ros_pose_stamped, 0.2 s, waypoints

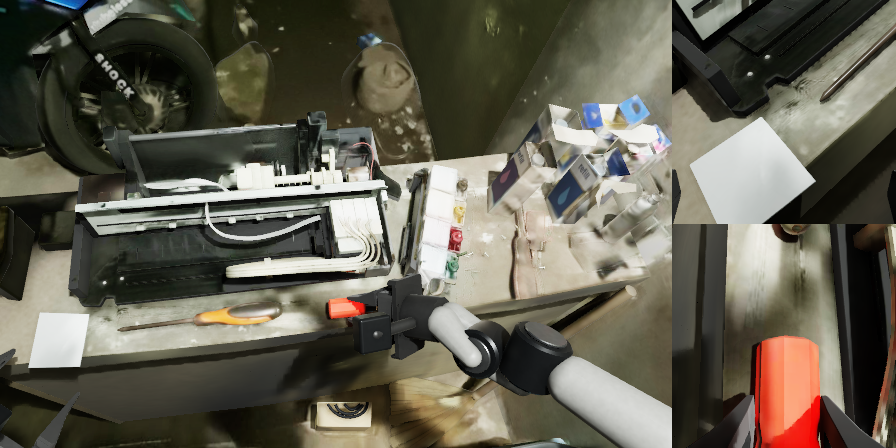R 430 -57 26, 34 71 -62, 86 4 51, 28. L 347 341 63, 82 -42 -39, -55 -78 -31, 89. Camera 212 35 713, 46 -9 -88, -7 -100 7
right_pose: {position: {x: 0.4299, y: -0.0568, z: 0.0261}, orientation: {x: -0.547, y: -0.715, z: -0.427, w: 0.089}}
right_gripper: {position: 0.0277}
left_pose: {position: {x: 0.3469, y: 0.3410, z: 0.0630}, orientation: {x: 0.767, y: -0.331, z: 0.549, w: 0.035}}
left_gripper: {position: 0.0891}

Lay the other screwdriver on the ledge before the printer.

right_pose: {position: {x: 0.4323, y: -0.0552, z: 0.0251}, orientation: {x: -0.543, y: -0.712, z: -0.436, w: 0.089}}
right_gripper: {position: 0.0000}
left_pose: {position: {x: 0.3467, y: 0.3408, z: 0.0629}, orientation: {x: 0.767, y: -0.331, z: 0.548, w: 0.035}}
